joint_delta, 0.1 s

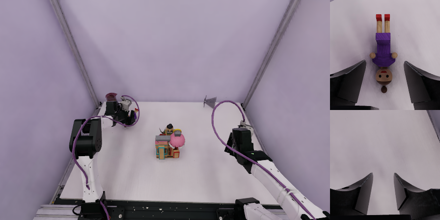R joints 7 56 36 -23 24 20, 282 -329 133, 72 -31 -62, -39 -92 1, 42. L joints 3 123 81 6 25 17, 556 278 50, 75 -39 -53, -46 -89 0, 77. Camera -126 16 825, 70 2 -71, 2 -100 -1

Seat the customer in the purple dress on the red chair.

R497500496512506498500 L496526516509491498501
